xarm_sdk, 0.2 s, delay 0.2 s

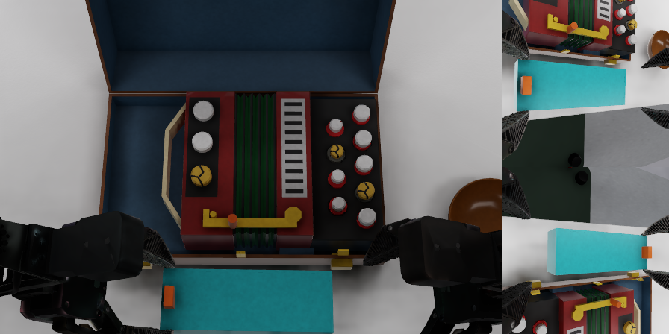R 308 -107 89, -1 57 -82, 100 3 1, 75. L 306 99 88, 2 -57 -82, -100 -3 0, 64. Camera 159 0 861, 36 2 -93, 3 -100 -1
right.set_servo_cartesian([307.7, -106.6, 89.0, 179.4, -35.0, 92.3])
right.set_gripper_position(676)
left.set_servo_cartesian([306.0, 98.5, 87.6, -179.8, -34.7, -88.2])
left.set_gripper_position(575)

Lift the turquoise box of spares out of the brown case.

right.set_servo_cartesian([307.8, -106.6, 89.0, 179.2, -35.0, 92.4])
right.set_gripper_position(683)
left.set_servo_cartesian([303.5, 93.1, 69.6, -179.6, -35.0, -88.3])
left.set_gripper_position(446)
